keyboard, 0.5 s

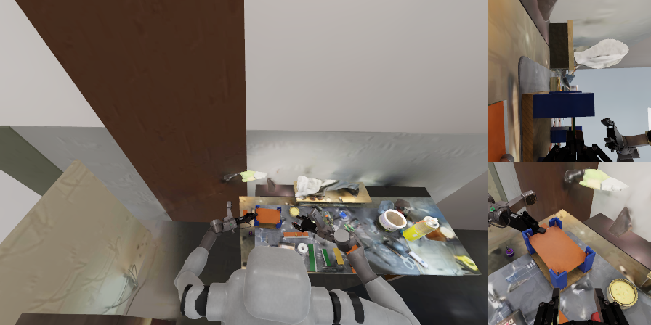R 284 1036 458, -63 51 58, 67 -1 74, 44. L 67 1138 543, 94 -1 34, 0 -100 -1, 3. Camera 1197, -1 76 65, 100 1 0

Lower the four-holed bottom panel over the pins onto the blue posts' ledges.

R> x1 L> f4 x3
